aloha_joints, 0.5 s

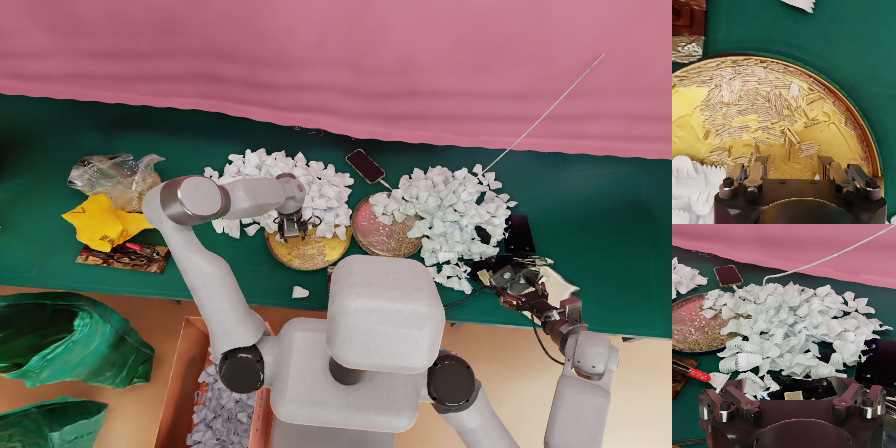R joints -132 52 110 122 50 -33 -53, 300 -448 181, 75 31 -58, 39 -92 1, 88. L joints 111 64 -56 -104 -9 -24 39, 438 187 28, 0 1 -100, -22 97 0, 45. Camera -116 31 1236, 46 2 -89, 8 -100 2
[1.935, 1.125, -0.970, -1.809, -0.165, -0.427, 0.678, 0.52, -2.306, 0.905, 1.925, 2.132, 0.872, -0.579, -0.917, 1.00]

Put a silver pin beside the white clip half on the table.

[1.956, 1.130, -0.970, -1.800, -0.158, -0.418, 0.670, 0.12, -2.306, 0.905, 1.925, 2.132, 0.872, -0.579, -0.917, 1.00]
